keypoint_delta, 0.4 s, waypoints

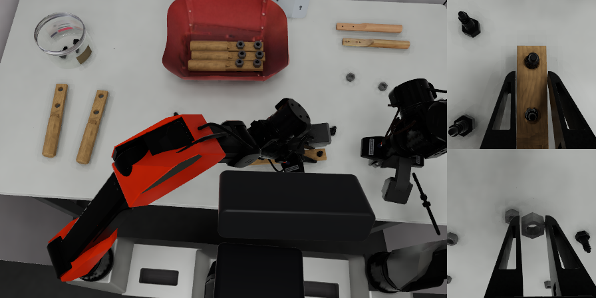R 343 722 245, 0 100 0, -98 0 19, 19. L 207 760 273, 77 64 7, 6 3 -100, 26. Camera 800, 1 94 35, 100 -1 0

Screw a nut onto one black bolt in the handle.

R500500500482500504518500497 L497518498492508525495510473
